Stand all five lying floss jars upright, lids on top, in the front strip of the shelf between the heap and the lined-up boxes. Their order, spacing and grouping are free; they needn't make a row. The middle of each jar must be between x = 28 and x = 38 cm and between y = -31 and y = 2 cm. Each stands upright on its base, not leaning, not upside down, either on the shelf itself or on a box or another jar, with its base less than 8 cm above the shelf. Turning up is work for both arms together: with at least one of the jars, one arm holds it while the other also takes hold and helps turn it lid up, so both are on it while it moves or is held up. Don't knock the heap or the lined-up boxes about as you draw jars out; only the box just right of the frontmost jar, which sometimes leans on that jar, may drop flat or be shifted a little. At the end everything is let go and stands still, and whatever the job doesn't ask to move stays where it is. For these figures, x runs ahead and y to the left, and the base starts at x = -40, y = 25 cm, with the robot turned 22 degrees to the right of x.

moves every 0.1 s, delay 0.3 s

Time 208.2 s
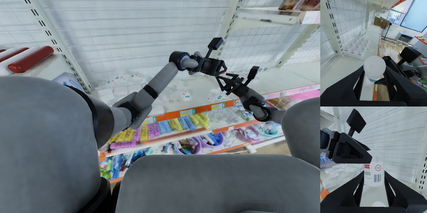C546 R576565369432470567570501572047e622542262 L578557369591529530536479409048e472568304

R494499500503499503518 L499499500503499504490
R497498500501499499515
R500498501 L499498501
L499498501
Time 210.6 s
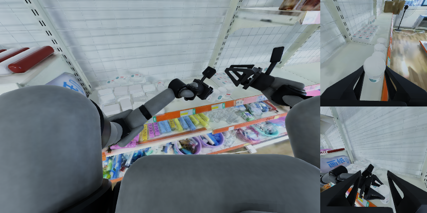C546 R572548352429491570568515571067e616503247 L570585364580538546550501413048e463580294

R478493511495501499500e507512501 L503516498
R481496513495502499500e510519505 L502509499
R476498519494502498500 L503506499
R470492523495501498500 L502509499e503506495
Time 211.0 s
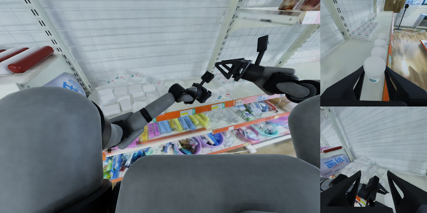C546 R563545357429502570570518570067e616502248 L570591364580539546550501413048e463581293

R480496515496501499500 L502508498e503506495
R482500515495501499500 L503504497498500499517
R479501520493502498500 L502502498499500499517
R470497523494502499500 L501502498499500499515
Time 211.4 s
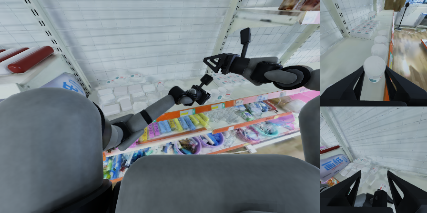C546 R552543362430509570571521568067e620511252 L570595364579539547550501413048e463582292

R478498515496501500500 L501501499
R478498515495501499500e492517526 L492496494499501500505
R478502520493502496500e487515533 L484490490500500500505
R469501522493501496500 L479486487
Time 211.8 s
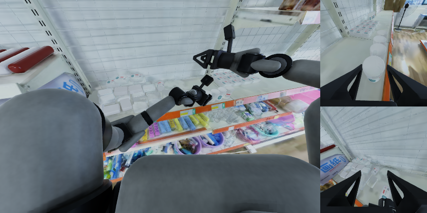C546 R541544369431518570572525565067e621525263 L571596364580539546550500413063e463583292

R476499514496501499500 L484495492
R477506512493501498500 L487497485501501499500
R476514516490503495500 L489495475503503497500
R469514519489503496500 L489492469504504497500
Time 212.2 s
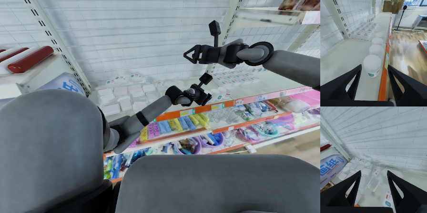C546 R532544376433526569574527562067e616532275 L566591360581538546549501413067e459584290

R474506509493500498500e480493522 L492498479502503498500
R480511507492501497496e482487517 L501502480505503497508
R484517510490503495500 L511504472508505495508
R479521511488503494500 L516506462508508494505
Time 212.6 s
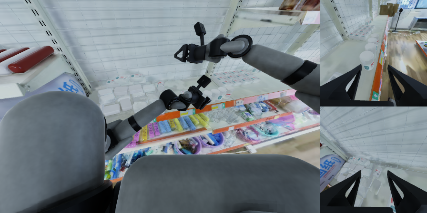C546 R523549382436537567577530556067e608535287 L563588351583534544546502411067e452585285

R478530504487502494500 L520506471507506495505
R485532502487503494500 L527507478506505496505
R490523503490504494500e475469508 L527507483505504496500
R492524503491505494500e472471508 L516501491503502497500e511508495
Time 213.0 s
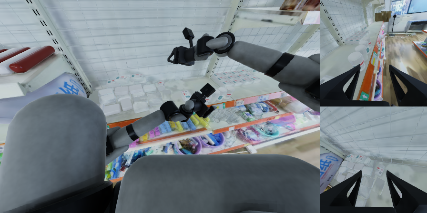C546 R516557385441551562580533549063e600530294 L567590341588524541540510409074e450587281

R491527500490504494500 L505498497e505505496
R492527499490503495500 L502499498
R495518499494502496500
R498516498495502496500e483490503
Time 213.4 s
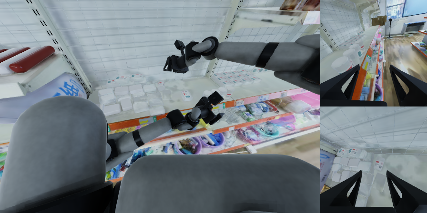C546 R512569386449565556586533539063e590520297 L575592335590518539537514408077e453589280

R499515499495503496500e483491504
R498514500495502497500
R496512499496501498500
R499513498496501497500
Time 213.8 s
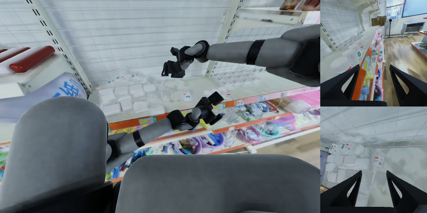C546 R511577385454573551588532534063e582517300 L575592335591518538536513408077e454590279

R501513498496502497500e488495502
R501512498496502497500
R499506500497501498500
R499508500497501498500
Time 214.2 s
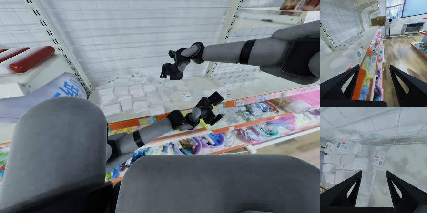C546 R509580386455575549589533532063e579517301 L575592335591518538536513408077e454590279

R500508499497501498500
R501505499
R502504499
R504504499
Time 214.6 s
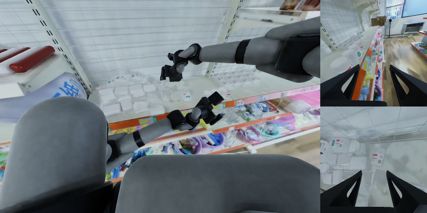C546 R509584385458578546590531529063e575516302 L575592335591518538536513408077e454590279

R504504499
R504504499
R502503499
hold
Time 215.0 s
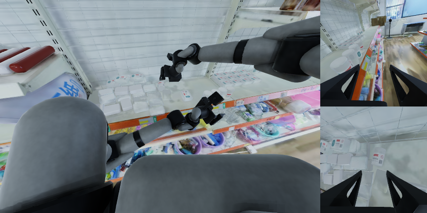C546 R508584385458579546590532529063e574517302 L575592335591518538536513408077e454590279

hold
hold
hold
hold
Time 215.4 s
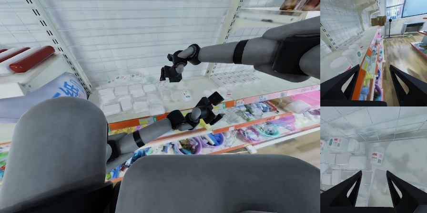C546 R509585385460579545591531528063e573517303 L575592335591518538536513408077e454590279

R498512508499502498500
R495524516497504497500
R492522510496502498500
R488521506497502499500
R489520512499504499500
R490520514500506500500
R489521509500505500500
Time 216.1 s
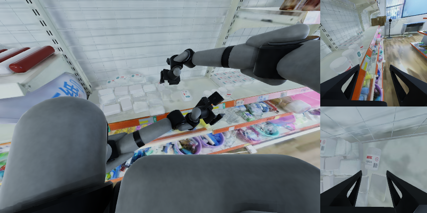C546 R508593390465583544593528522063e566521305 L575592335591518538536513408077e454590279

R490514506500504500500
R492509505
R496504503500501501467
R498502501500500501467
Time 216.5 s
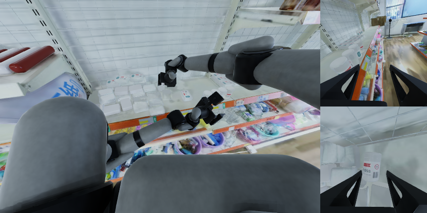C546 R505601394469583546595527515063e557526307 L575592335591518538536513408077e454590279

R499499500501500501481
R500499501501500501483
R499499501500500501483
R499499500500500500483
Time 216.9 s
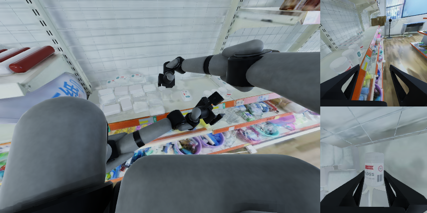C546 R504603395470583546595527514049e554527308 L575592335591518538536513408077e454590279

R500489498502498501490
R499479496503497503490
R500464495505495504490
R502454495507494505490
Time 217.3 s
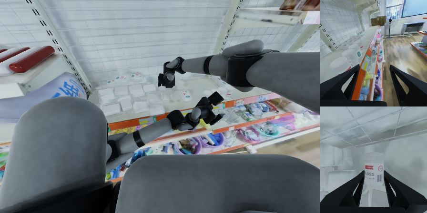C546 R504603395470583547595527513048e554527308 L575592335591518538536513408077e454590279

R503447493508493506490e535474488
R503443492509492506490e535475486
R504463497506496504490
R503483501503499502490
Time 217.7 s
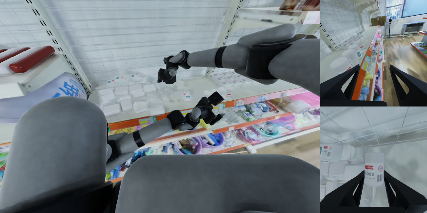C546 R503590391461578548592531523048e564520305 L575592335591518538536513408077e454590279

R499496501
R498498500
R497498500
R497498499
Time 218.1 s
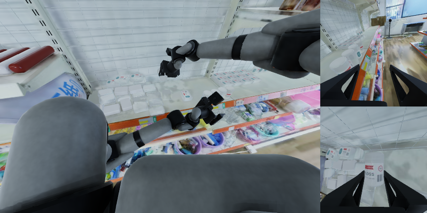C546 R505579390456574551590533529048e571514302 L575592335591518538536513408077e454590279

R498498500
R498498500
hold
hold
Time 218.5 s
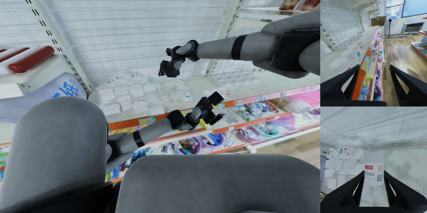C546 R505579390456574551589533530048e571514302 L575592335591518538536513408077e454590279

R514495502504497500490
R528491504507495501490
R538490506508496501490
R542490507508497500490
R538490504508496501490
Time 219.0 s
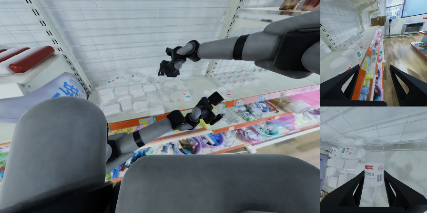C546 R505578390452571551587534535048e574514301 L575592335591518538536513408077e454590279

R536490504508495501490
R538490504509496500490
R539490502509496500490
R537490501508495501490e525500484
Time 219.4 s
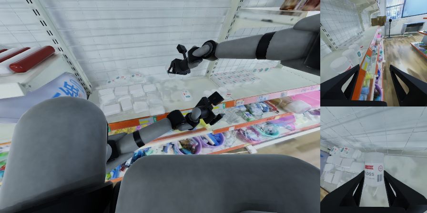C546 R520574392447564556584531544048e583511296 L575592335591518538536513408077e454590279

R538490498509495501490e526501482 L494494506496500498500
R539492495510496502490 L488489512492500495500
R537494493509496501490 L486485513491500494500
R537496488509496501490 L485487512489500494500
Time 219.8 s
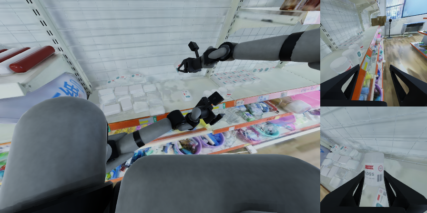C546 R533570393442556559580526555048e592510290 L575592335591518538536513408077e454590279

R534495483511496501490 L483487515488500494500
R531497482510496501490 L484486515489500494500
R529498478509497501490 L485486513489501494500
R527497473510497502490 L484485514488501494500
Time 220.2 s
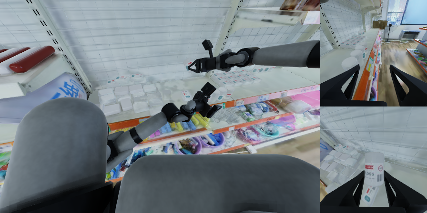C546 R545566391436546562575520563048e599510283 L571587341592515537537500407077e453590279

R525498472509497501490 L484484515489500494500
R526499472509497501490 L486482514489501493500
R523497470510497501490e515502472 L486479515488502493500
R520499473508498501490e513503475 L487480515489501494500
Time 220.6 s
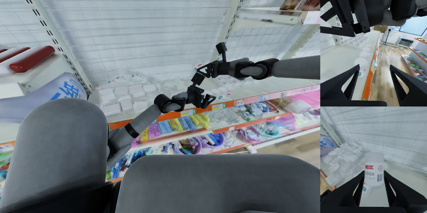C546 R556564381431533564570510571048e607509272 L563580349593513535537480409077e452590280

R521501476506499502490 L490478514488501493500
R519497477508498502490 L491473517487501493500
R514498481506499501490 L492475516490500495500
R508504489 L502472514492500495500
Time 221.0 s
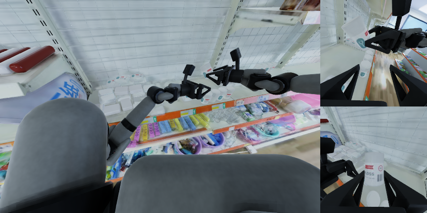C546 R564564370427524564567502574048e612510262 L557573355594509532533462414077e452590282

R501501496 L509470515490501495500
R499499499 L511469514491501496500
L520477514496500497500e527490517
L531490512e529492514
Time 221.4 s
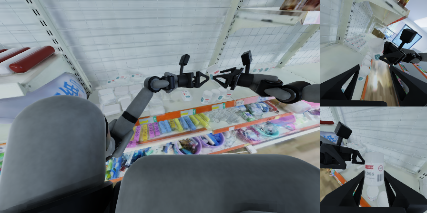C546 R569564365427519565566498575048e614510257 L554565360595507530529449419077e456588286

L530498510499500500491
L524497506500500500491
L512494505501499500460
L505497502500499500462
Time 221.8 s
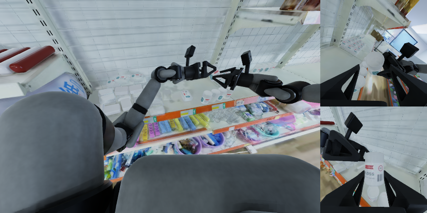C546 R569563364426519565566498575048e614510257 L562558366596505529526441424077e466585292

L500498502500499500476
L501497501500500500483
L501497501500500500483
L501498501500500500483
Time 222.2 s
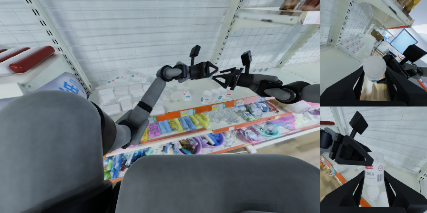C546 R569563364426519565566498575048e614510258 L568558367596505529526440424048e470583295

R499500501505500506490 L501498500506500506490
R499500501511500512490 L501498499511500512490
R496503501513499515490 L502499498514500516490
R493505501512498514490 L500500499513499516490
R493503501512498514490 L500498499514500516490
R493503501512498515490 L500499498514500516490
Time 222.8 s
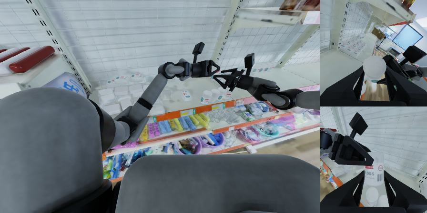C546 R570563365426504567567497574048e615514260 L569557367595511529531450419048e469580297

R493503501512498515490 L500499498514500516490
R492504500512498515490 L500500497514500516490
R492503500513498515490 L500500497514500516490
R492503500513498515490 L500500497514500516490
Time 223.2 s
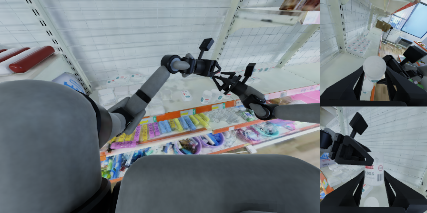C546 R569563365428477565568497574048e615525268 L570557367591525533539473412048e466572301

R493503500507498509517 L500500498508500510490
R494503499502498503517 L499499498503500504490
R496500499501498499515
R499498500
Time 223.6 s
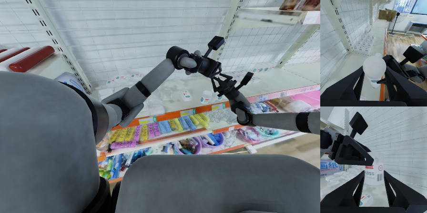C546 R568563366435453559568498573049e614539274 L570557366585537538543497410048e464565304

L500498499
L500498499
hold
R510507492500500500505 L495503499
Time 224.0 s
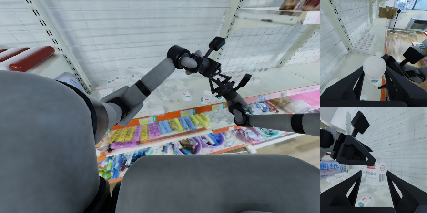C546 R567564365434452558567498574064e614541275 L570558366584538539542498409048e464564304

R519514483500500500505 L492508497500499500490
R525518481e511509481 L490512497
R525506479e513500477 L485520496499497500490
R525496476 L481525494500496500490
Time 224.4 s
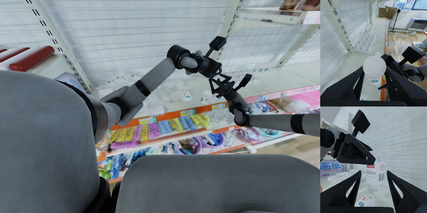C546 R568565364433451556565497576067e614541274 L569557365584538539542500409048e463564304

R523495480 L483523495499497500490
R519489487 L482526496499497500490
R512482489 L481527494500496499490e485522481
R510480490 L480531492499496500490e486524479
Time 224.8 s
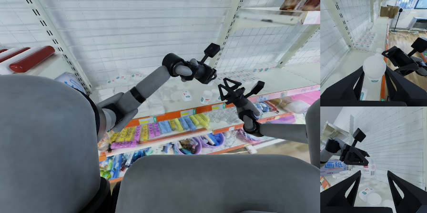C546 R578567356433452557566497575068e619541266 L564564363583538541545500411048e458569300

R508488495 L486537495498497500490
R503494498 L491538497
R500498500 L495531497499499500490
R499498500 L498532499
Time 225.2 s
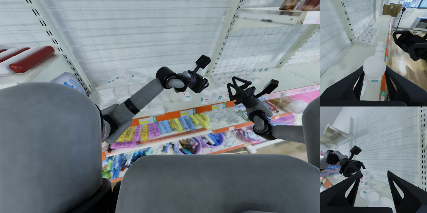C546 R583562352434452557566497575068e620536262 L558573360581538545549500413048e453576294

R499497500 L503533502
R500497500 L503535501
L503529500
L503519500
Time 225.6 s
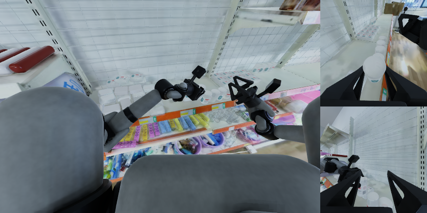C546 R583561351433452557566497575068e621535261 L557584360580537547550501413048e450580289

L502516499
L501510499499500500517
L501505499499501500517
L501504500499500500515
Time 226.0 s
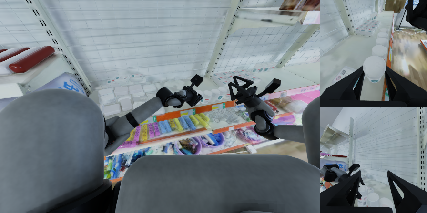C546 R583561351434452557566498575068e621535261 L557594360580538547551500414048e451582288

L501503500e503504497
L500503500
L501504498
L500502500
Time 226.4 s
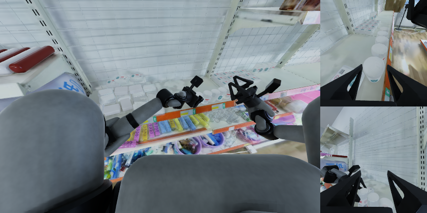C546 R583561351434452557567498575068e621535261 L557595360580538547550501414063e451582287

L489494494
L478487488
L478475487
L483473491
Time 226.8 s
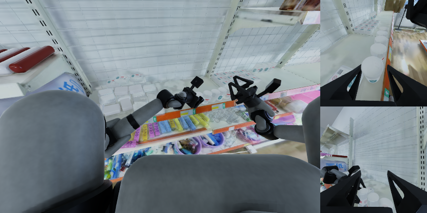C546 R583561351434452557567498575068e621535261 L558595359580538546550500414063e451583286

L487470494
L492480497
L496483500
L497484499
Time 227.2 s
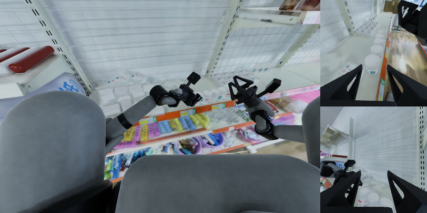C546 R583561351434452557567498575068e621535261 L551586355580538545550498413063e445581285

Re503503497 L498478500
Re503503496 L499480500
R501504499 L500485500
R501505500 L501486499
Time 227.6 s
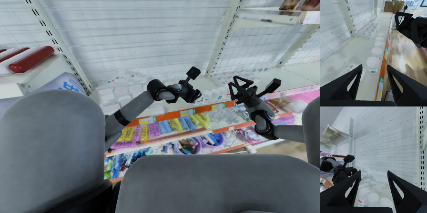C546 R583560351434451557566497575068e621535261 L549581354580539546550499413063e444580286

L501486499
L500486499
L500487500
L500487499
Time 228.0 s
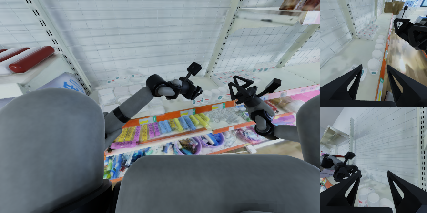C546 R583561351434451557566498575068e621535260 L549577355580539546550499414063e445578287

L500490499
L501493499
L501495500
L501496500
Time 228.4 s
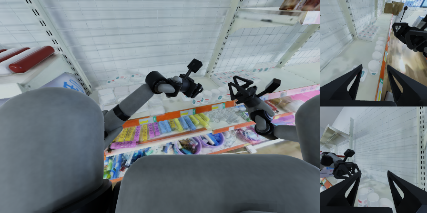C546 R583561351434451557566498575068e621536260 L549574355580539546550499414063e445578288

L500496500
L500497500
L500497500
L500497500
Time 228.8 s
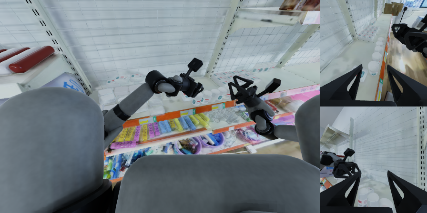C546 R583561351434451557566497575068e621536260 L549573354580539546550499413063e445578288

L500498499
L500498499
hold
hold
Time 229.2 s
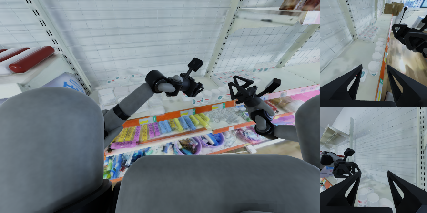C546 R583561351434451557566497575068e621536260 L549573355580539546550499414063e445577288

hold
hold
hold
hold
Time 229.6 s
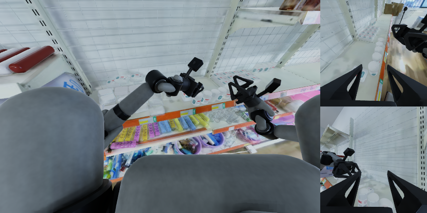C546 R583561351434451557566497575068e621536260 L549572354580539546550499414063e445577288

hold
hold
hold
hold
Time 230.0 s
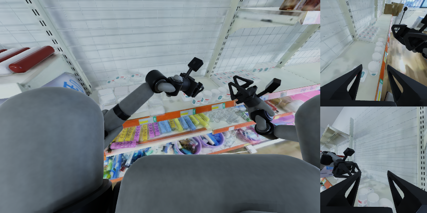C546 R583561351434451557566497575068e621536260 L549572354580539546550499414063e445577288

hold
hold
hold
hold
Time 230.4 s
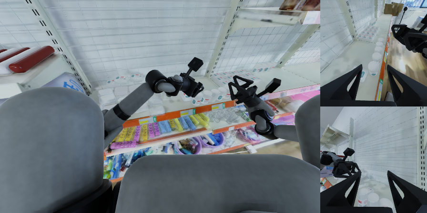C546 R583561351434451557566497575068e621536260 L549572354580539546550499414063e445577288

done
